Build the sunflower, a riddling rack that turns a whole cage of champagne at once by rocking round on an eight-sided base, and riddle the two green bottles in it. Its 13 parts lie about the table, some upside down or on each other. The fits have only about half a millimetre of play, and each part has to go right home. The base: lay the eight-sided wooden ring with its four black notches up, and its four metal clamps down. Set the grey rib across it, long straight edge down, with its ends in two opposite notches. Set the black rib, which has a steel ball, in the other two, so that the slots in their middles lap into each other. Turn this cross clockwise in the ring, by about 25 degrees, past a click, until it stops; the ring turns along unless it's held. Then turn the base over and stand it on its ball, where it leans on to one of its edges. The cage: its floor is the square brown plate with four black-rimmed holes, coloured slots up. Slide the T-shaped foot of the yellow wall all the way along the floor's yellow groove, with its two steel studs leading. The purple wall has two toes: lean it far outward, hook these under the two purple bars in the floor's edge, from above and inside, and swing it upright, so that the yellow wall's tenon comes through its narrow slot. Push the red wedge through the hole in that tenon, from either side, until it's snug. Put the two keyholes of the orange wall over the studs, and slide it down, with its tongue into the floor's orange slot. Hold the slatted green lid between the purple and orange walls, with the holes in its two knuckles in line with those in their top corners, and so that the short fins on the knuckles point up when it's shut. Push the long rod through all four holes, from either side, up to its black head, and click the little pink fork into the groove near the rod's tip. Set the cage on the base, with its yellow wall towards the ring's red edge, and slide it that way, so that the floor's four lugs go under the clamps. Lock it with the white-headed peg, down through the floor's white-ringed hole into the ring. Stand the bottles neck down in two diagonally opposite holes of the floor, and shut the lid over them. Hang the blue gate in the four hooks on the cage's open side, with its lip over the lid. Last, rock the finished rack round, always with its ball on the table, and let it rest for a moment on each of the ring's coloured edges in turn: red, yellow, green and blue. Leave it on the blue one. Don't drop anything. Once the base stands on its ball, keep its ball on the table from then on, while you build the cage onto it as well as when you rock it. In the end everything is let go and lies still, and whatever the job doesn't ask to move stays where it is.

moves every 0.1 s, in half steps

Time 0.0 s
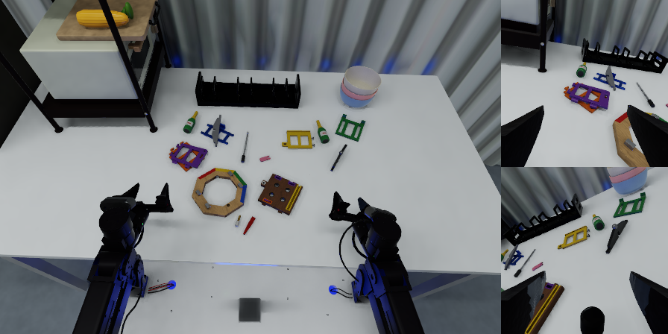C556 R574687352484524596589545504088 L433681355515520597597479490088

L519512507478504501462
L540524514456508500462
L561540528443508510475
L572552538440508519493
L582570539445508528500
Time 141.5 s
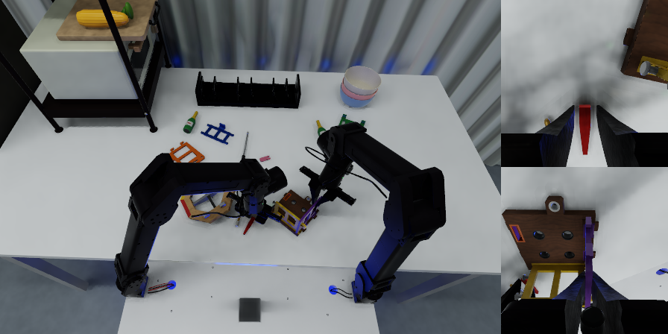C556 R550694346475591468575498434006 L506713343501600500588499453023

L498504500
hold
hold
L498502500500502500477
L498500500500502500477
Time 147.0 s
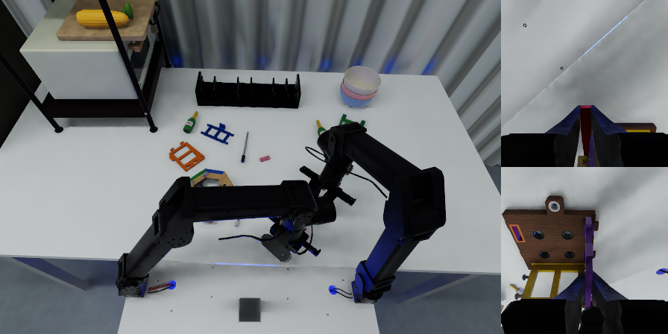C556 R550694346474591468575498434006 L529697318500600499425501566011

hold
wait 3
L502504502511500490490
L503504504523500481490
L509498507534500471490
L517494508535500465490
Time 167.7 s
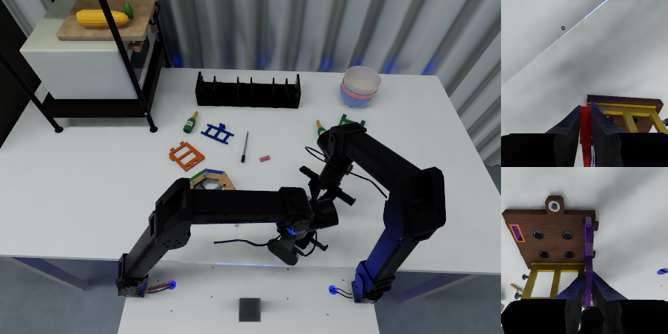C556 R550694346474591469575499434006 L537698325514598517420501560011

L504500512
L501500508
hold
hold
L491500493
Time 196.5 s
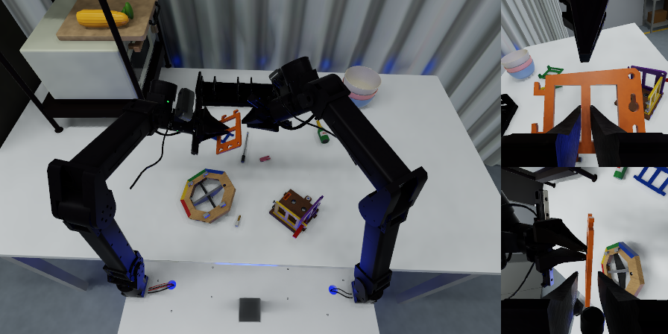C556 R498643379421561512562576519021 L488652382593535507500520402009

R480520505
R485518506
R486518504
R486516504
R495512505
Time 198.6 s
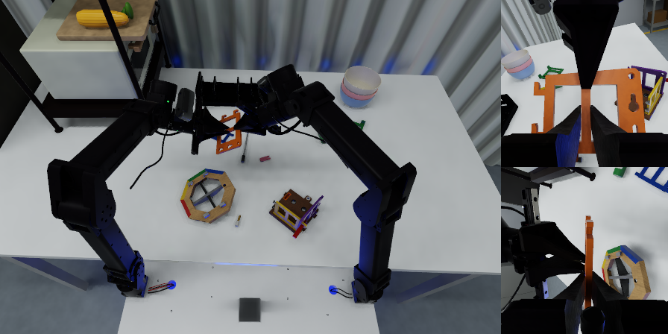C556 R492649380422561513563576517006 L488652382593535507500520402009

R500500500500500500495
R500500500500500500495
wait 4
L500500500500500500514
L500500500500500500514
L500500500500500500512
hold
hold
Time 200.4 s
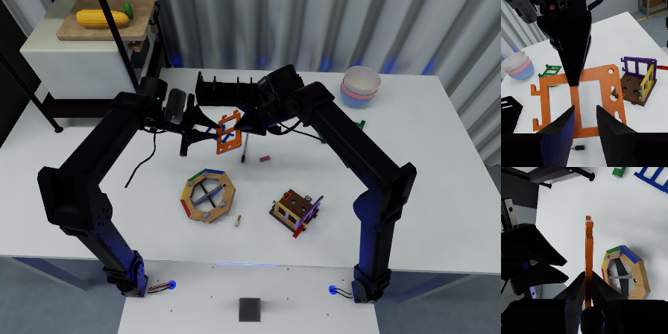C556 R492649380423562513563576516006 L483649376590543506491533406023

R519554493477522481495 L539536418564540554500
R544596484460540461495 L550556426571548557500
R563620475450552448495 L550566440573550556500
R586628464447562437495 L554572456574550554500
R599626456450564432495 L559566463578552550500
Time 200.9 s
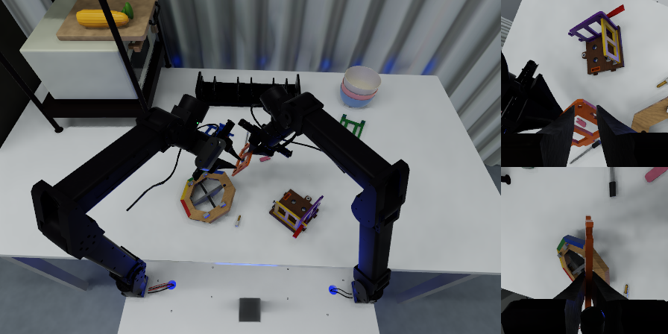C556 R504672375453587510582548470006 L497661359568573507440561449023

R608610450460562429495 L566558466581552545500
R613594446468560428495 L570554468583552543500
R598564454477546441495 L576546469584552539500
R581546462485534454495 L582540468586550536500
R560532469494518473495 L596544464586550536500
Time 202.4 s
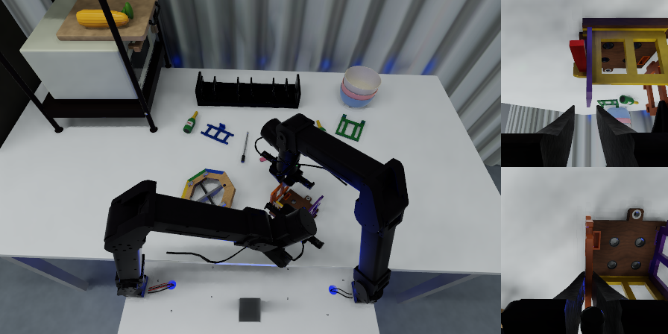C556 R528691362500600500576500435006 L542685334552564556425503566023

L495504507
L497504505
L499504504
L498502502
hold
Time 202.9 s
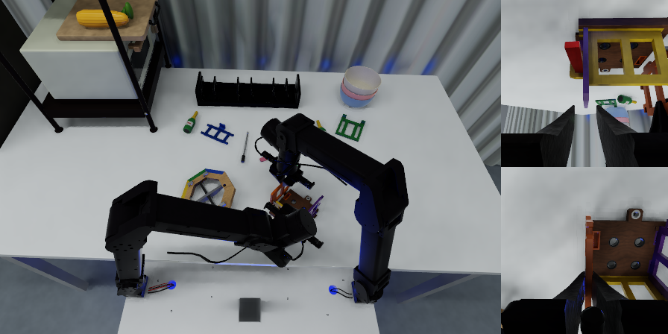C556 R528691362500600500576500435006 L541686335551564557425501566023

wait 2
L508510511
L515518518
L517520518
L518514510
L517510508
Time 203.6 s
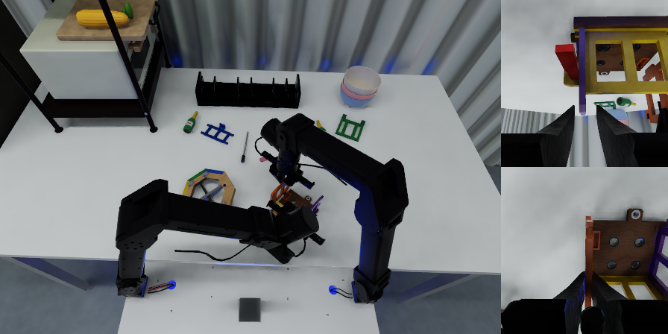C556 R528691362500600500576500435006 L544690338550564558424500565023

L513510508
L511510508
L511510507
L513508506
L513508506
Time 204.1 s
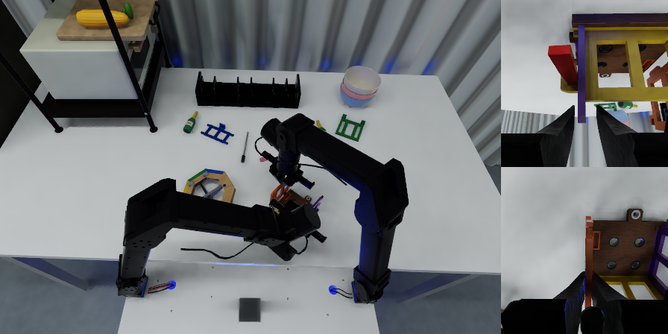C556 R528691362500600500576500435006 L545692341550564558424500565023

L510506503
L506504499
L504500497
L504500497
L504500497
L504500497
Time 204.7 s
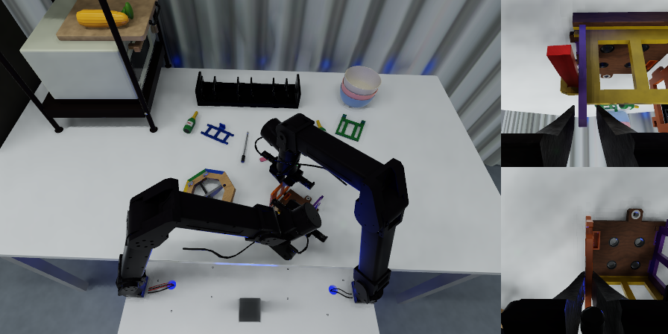C556 R528691362500600500576500435006 L546693341550564558424500565023

hold
hold
R495502497 L502500500500500502477
R491502493 L500500500500500502477
R491502493 L498502498500500502489
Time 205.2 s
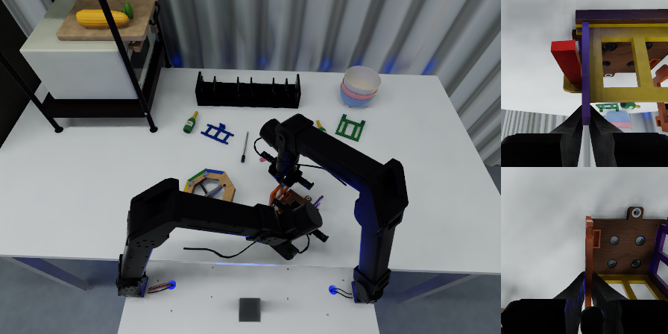C556 R527691361500600500576500435006 L547692341551564558424501566005

R495502497 L498502498500500502496
L498502498500500502495
L498502498500500502495
hold
R501502496
R505502493502502500495
R507502493
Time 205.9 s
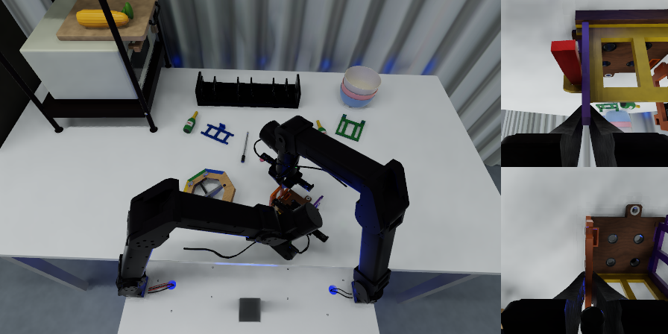C556 R527692360501600500575500434006 L547692341550564558424500565006

R507500495
R505502495
R505502495
R507502493
R509500493
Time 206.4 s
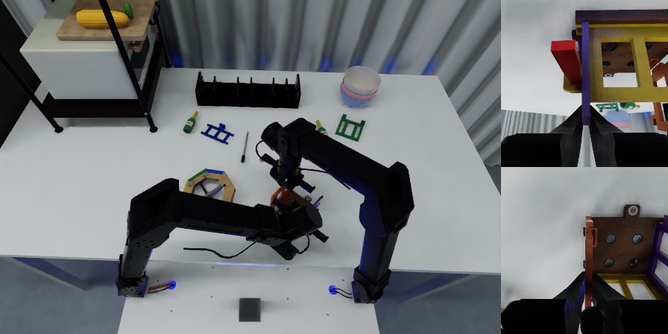C556 R528692360500600502575502434006 L547692341550564558424500565006

R513500490
R513502490
R509502493
R505500495
hold
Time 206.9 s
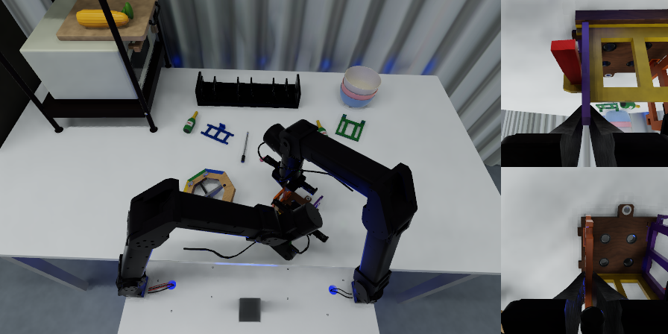C556 R530692358500600501575501434006 L547692341550564558424500566006

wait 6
R502504500
R500508500498498498495
R500512500
R500516500
R500518500
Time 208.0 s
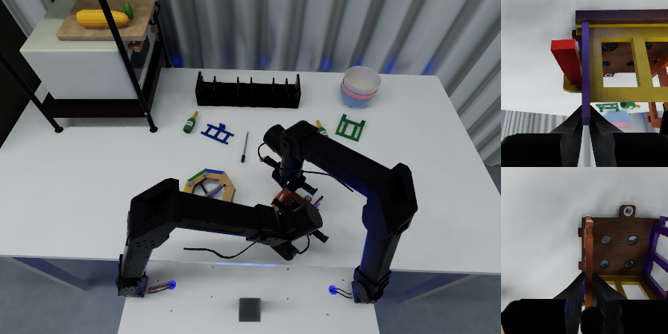C556 R530693359500600501575501434006 L547692341550564558425500566006

R500518500
R500514500
R500510500
R500506500
R500506500
R500506500
R500504500
R500504500
R500504500
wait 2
R500502500500500500516
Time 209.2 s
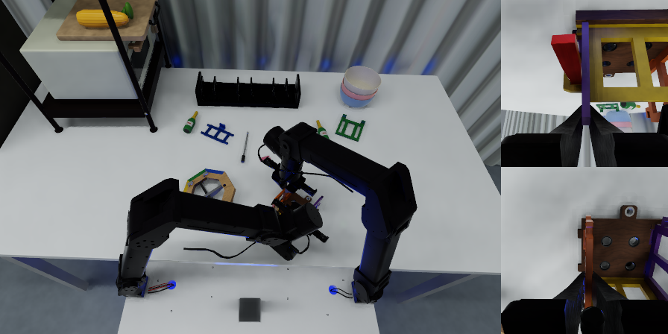C556 R530695358500600501575501434007 L547692341550564558425500566006

R500500500500500500516
R498498500500500500513
R496490503
R496472503 L500500502500500500516
R494456503 L500500502500500500516
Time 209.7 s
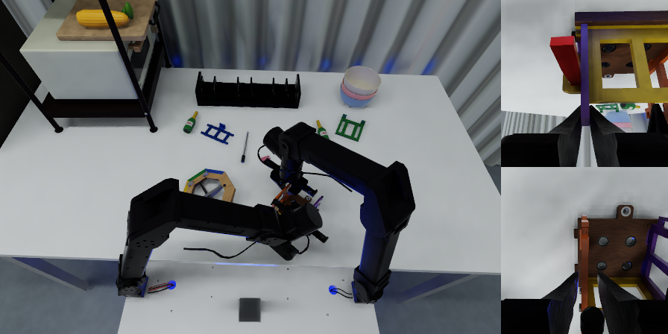C556 R530694358502600499575498434020 L546693341550565558424500566013

R497444521505498503525 L500500502500500498513
R503442534507496503525 L506494501
R515468577515492504515 L506494499
R526496611520490501500 L506492499
R536514636526486500500 L504494499
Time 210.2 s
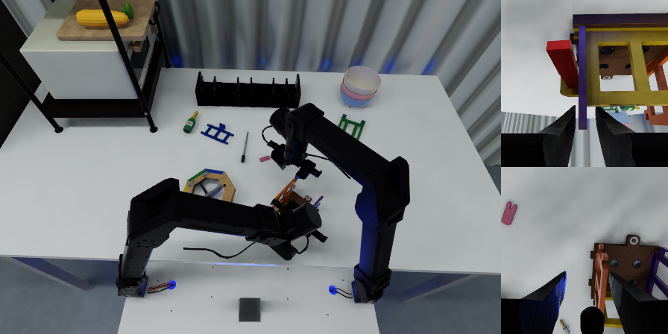C556 R534688373501600507578503438045 L546693341550565557424500566021

R543516645530484500500 L502496500
R553514644530484498500 L490482487
R561514643529484494500 L478470473
R572514637529486492500 L471464468
R577514632529486490500 L471468468
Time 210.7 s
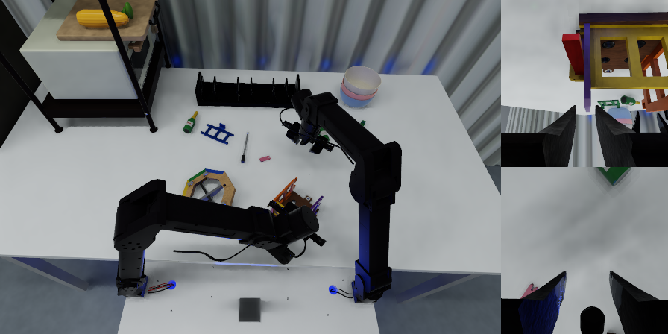C556 R549695404505597525584509447045 L543687336552564557426501567021

R589512627529486488500 L477484483
R594510620526488484500 L487494496
R603510613526490482500 L492502501
R610510608523490481500 L494502501
R612510595522490481500 L496500501
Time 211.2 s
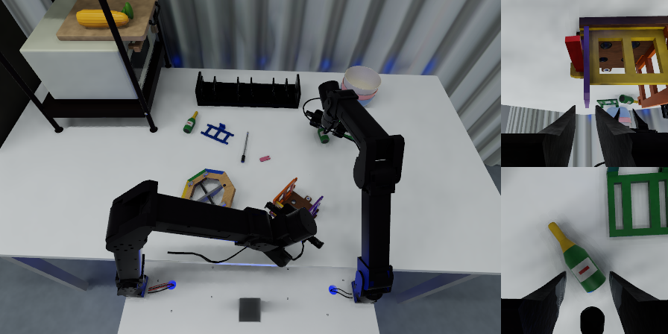C556 R574702427515591539589505454045 L542686335551564557425501566021

R613508587521492479500 L496500501
R586502567518492483500
R564498554514494488500
R527490535511496494500
R507488521510496499500
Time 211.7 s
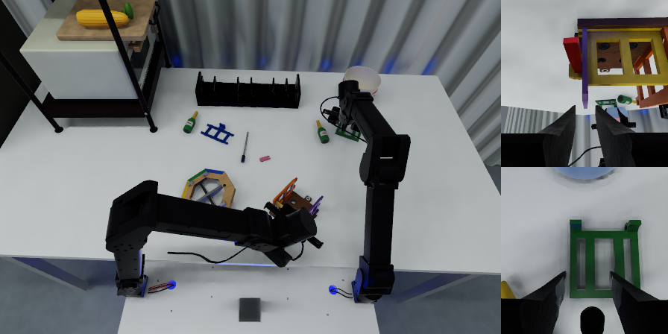C556 R591705437524586545590498457045 L541686335550564557425500566021

R496486515508498501500
R494486513508498501500
R494486513507498503500
R494486513507498503500
R495486511507498503500
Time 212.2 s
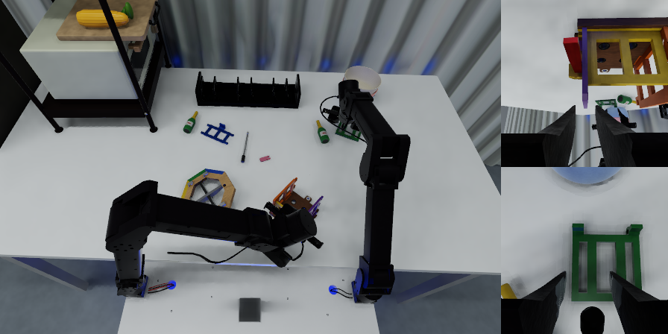C556 R591704438523585547590498457045 L541686335550564557425500566021

R497492507
R499494504
hold
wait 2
R505514507
R508524515
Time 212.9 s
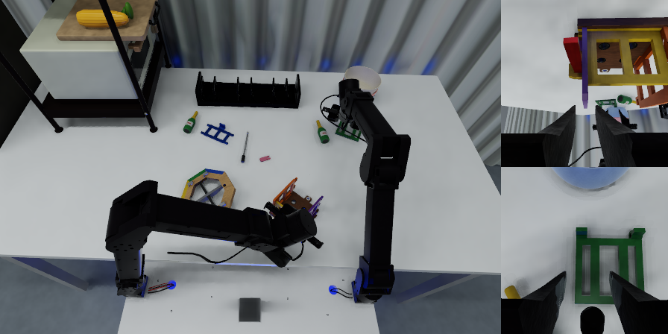C556 R591704440522585549591500458045 L541686335550564557425500566021

R508526517
R506530513
R504524512
R506522511
R505518509
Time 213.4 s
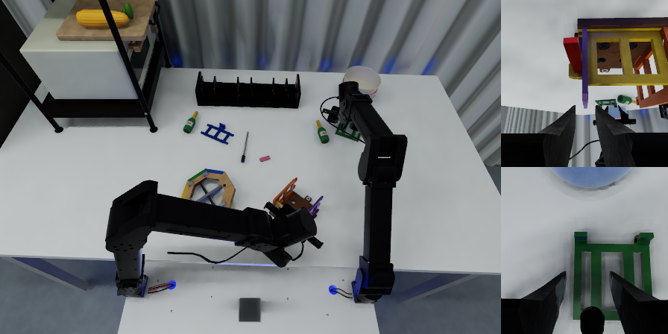C556 R592709442522585548591500458045 L541686335550564557425500566021

R505518509
R503518510
R503520510
R503518508
R503512504
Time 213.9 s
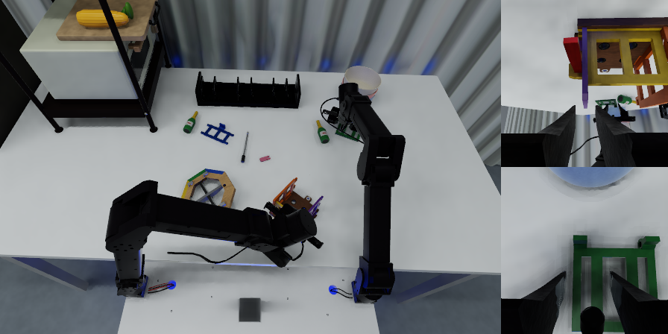C556 R593711444522585548591500458045 L541686335550564557425500566021

R502508502
R500508502
R500508502
R500506502
R500506500
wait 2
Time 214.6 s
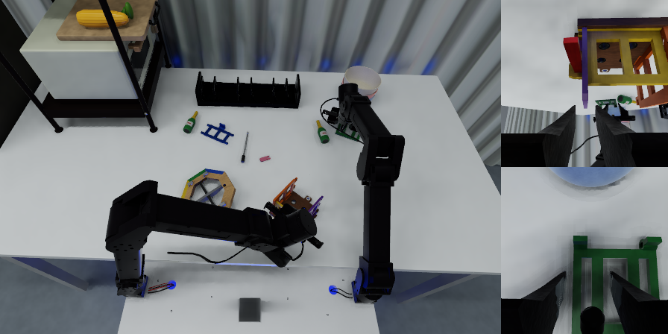C556 R593712444522585548591500458045 L541686335550564557425500566021

R500502500500500500460
R500502500500500500460
R500502500500500500468
R500502500500500500470
R500502500500500500470
R500502500500500500470
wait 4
R498478498 L502488512490484483500
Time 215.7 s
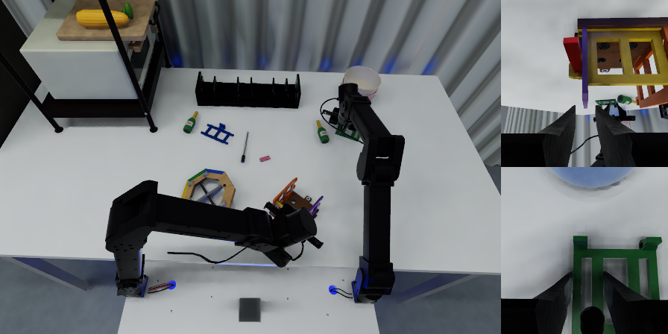C556 R593712444522585548591500458031 L541686335550564558424502565021

R496454499500502502490 L505476523477470467500
R479424497507506507490 L507460535464454447500
R463408497516510512490 L510454541457448435500
R438378493523512521490 L512448541451446428500
R424356489530516528490 L512448541449446426500
